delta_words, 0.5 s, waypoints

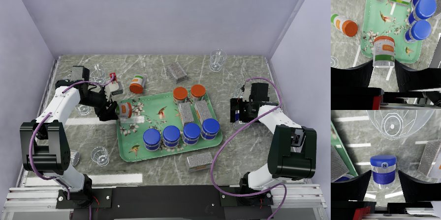R 354 918 511, 0 86 51, 100 0 0, 86. L -192 837 495, 71 68 20, 35 -9 -93, 60. Camera 962, 2 86 51, 100 -2 0

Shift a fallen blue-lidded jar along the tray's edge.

R left 1 down 5 away 5 ccw 1 open 1 L right 32 down 36 away 19 tipaway 7 cw 1 tipright 22 close 41
